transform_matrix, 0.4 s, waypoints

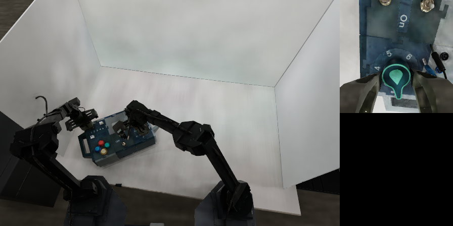R 320 121 107, 0 -1 -100, 83 56 0, 42. L 330 374 104, 9 -14 -99, -45 88 -16, 0. Camera -98 -33 995, 51 1 -86, 3 -100 1
right matrix: -0.563 0.826 0.005 0.320 0.826 0.563 -0.007 0.121 -0.008 0.000 -1.000 0.107; gripper: 0.042
left matrix: -0.888 -0.452 0.089 0.330 -0.460 0.877 -0.136 0.374 -0.016 -0.161 -0.987 0.104; gripper: 0.000

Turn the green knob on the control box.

right matrix: -0.998 0.065 -0.001 0.320 0.065 0.998 0.014 0.123 0.002 0.014 -1.000 0.119; gripper: 0.000
left matrix: -0.889 -0.451 0.074 0.327 -0.457 0.878 -0.141 0.373 -0.002 -0.159 -0.987 0.098
